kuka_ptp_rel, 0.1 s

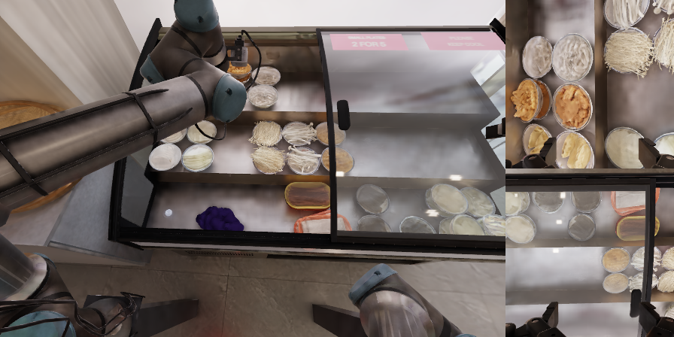R joints 44 -126 111 -94 -70 -42, 373 -467 492, 47 2 -89, 0 100 2, 88. L joints 51 -68 84 -127 -72 -125, 699 114 338, 46 2 -89, -89 1 -46, 87. Camera 115 -20 798, 49 4 -87, 4 -100 -2

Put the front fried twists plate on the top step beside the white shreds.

R: GRIP(87.6)
L: PTP_REL {A1 0.06, A2 -0.01, A3 0.00, A4 -0.02, A5 -0.02, A6 0.06}
L: GRIP(87.6)
